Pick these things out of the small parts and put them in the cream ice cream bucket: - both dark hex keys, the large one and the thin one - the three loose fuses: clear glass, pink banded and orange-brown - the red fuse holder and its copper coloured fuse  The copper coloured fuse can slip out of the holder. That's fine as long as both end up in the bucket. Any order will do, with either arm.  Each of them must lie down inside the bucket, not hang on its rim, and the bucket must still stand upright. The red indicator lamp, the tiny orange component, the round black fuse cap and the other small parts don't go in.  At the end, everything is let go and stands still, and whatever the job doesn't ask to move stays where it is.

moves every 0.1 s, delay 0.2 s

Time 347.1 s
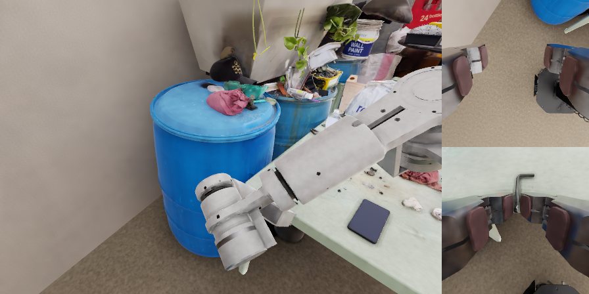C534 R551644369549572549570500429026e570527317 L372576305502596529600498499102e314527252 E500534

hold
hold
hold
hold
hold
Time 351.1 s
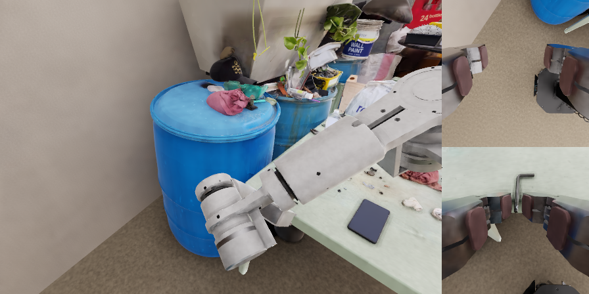C534 R551644369549572549570500429026e570527317 L372576305502596529600498499102e314527252 E500534

R501500500500500500495
R501500500500500500495
R501501501500500500494
R501501501500500500495
hold
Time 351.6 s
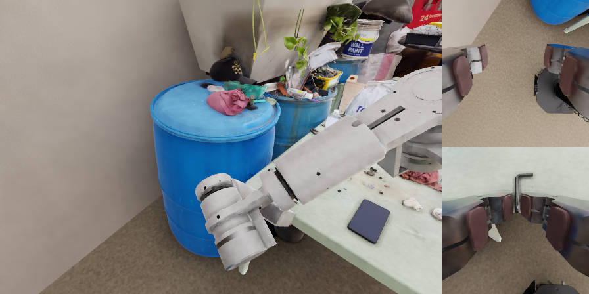C534 R551644369549572549570500429022e570527317 L372576305502596529600498499102e314527252 E500534

hold
hold
hold
hold
hold
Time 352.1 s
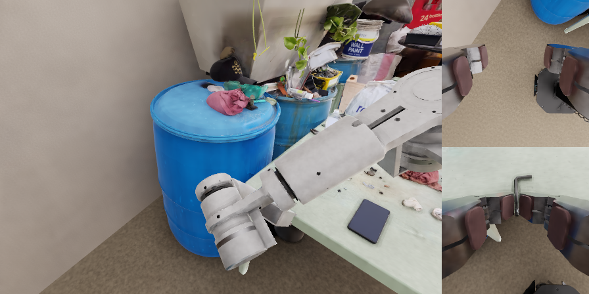C534 R551644369549572549570500429018e571527317 L372576305502596529600498499102e314527252 E500534

R500498500
R500496500
R500491500
R500487500
R501479500494500506500
R502472500488500512500
R521465500487501515500e573453491
R538464496487501515500e584450481
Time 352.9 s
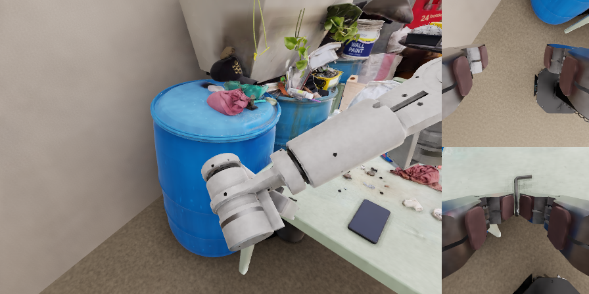C534 R552637368545578544571499429018e579522316 L372576305502596529600498500102e314527252 E500534

R545459497488502514500
R544461496487501514500
R543463495486501515500e571482472
R543463496487502515500e557482467
R544461498488502514500
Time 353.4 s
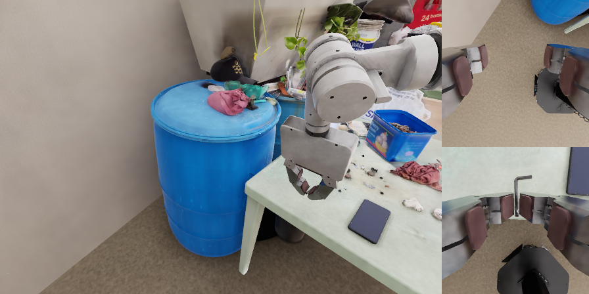C534 R568621366524594524571500430018e617507310 L372576305502596529600498499102e314527252 E500534

R544463495487502514500
R542464495492502510500e521489478
R541465496497501504500
R525479498
R506495501e500496495
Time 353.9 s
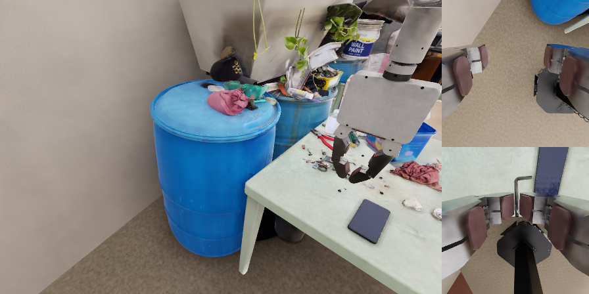C534 R593600362500600502571501429018e639500295 L372576305502596529600498499102e314527252 E500534

Re497496497
hold
hold
hold
hold
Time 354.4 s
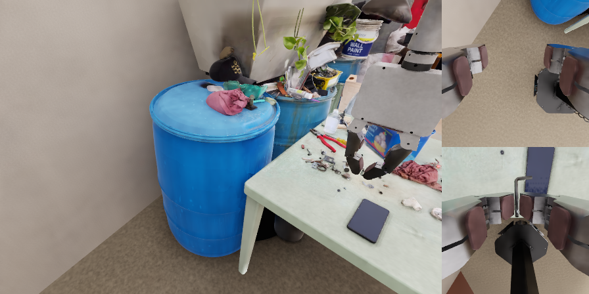C534 R598597361500600500570500429018e641498293 L372576305502596529600498499102e315527252 E500534

hold
B504497500
B508494500
B512492500
B515489500
B516489500
B516488500
B516488500
B516488500
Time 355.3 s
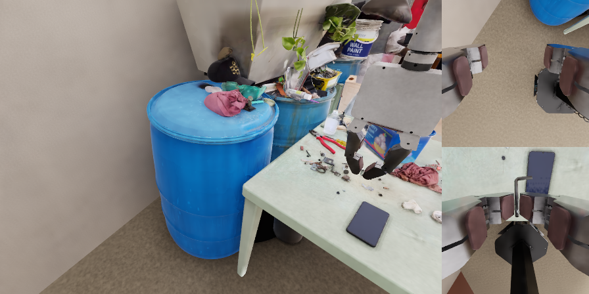C535 R597598359500600500570500429018e639499291 L371577302502596529600498500102e313528249 E500534

B516488500
B516488500
B516488500
B516488500
B516488500
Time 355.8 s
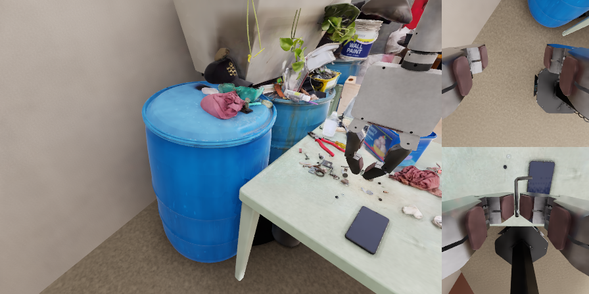C534 R594596362500600500570500429018e637497294 L368575305502596529600498500102e311526252 E500534

B516488500
B516488500
B516488500
B516488500
B516488500
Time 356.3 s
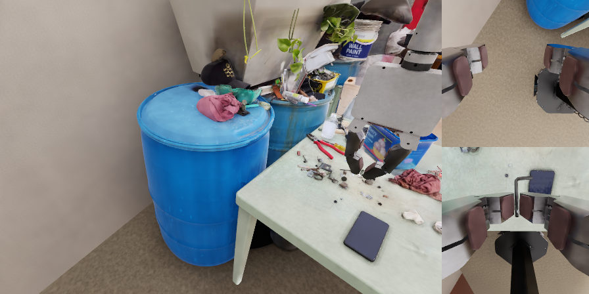C534 R596597361500600500571500430018e640499293 L371577302501596529600498501102e314528248 E500534

B516488500
B516488500
B516488500
B516488500
B516488500
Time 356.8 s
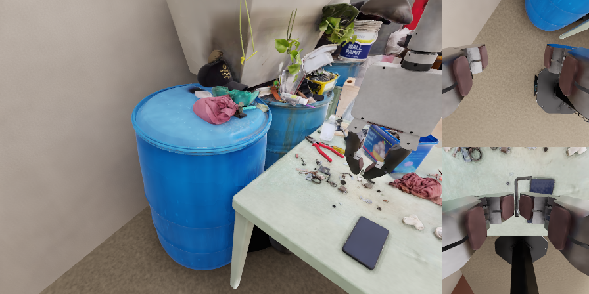C535 R599597360500600500571500429018e643499292 L374577302501596529600498500102e317528248 E500534

B516488500
B516488500
B516488500
B516488500
B516488500
